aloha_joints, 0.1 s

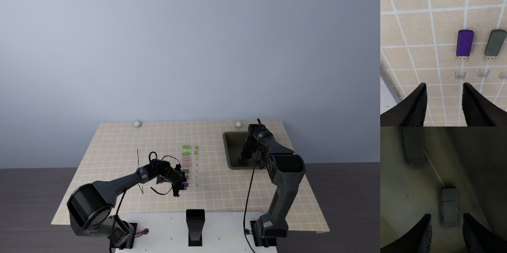R joints -1 115 -78 2 66 115, 350 -300 56, -11 1 -99, -89 45 11, 33. L joints -39 89 -48 -28 40 -110, 188 44 84, -2 -39 -92, 100 -4 -1, 33. Camera -70 9 866, 62 0 -78, -1 -100 -1
[-0.686, 1.557, -0.839, -0.481, 0.703, -1.925, 0.33, -0.020, 2.000, -1.353, 0.027, 1.150, 2.009, 0.33]

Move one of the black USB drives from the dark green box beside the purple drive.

[-0.686, 1.557, -0.839, -0.481, 0.703, -1.925, 0.34, -0.037, 2.006, -1.341, 0.025, 1.142, 1.991, 0.34]
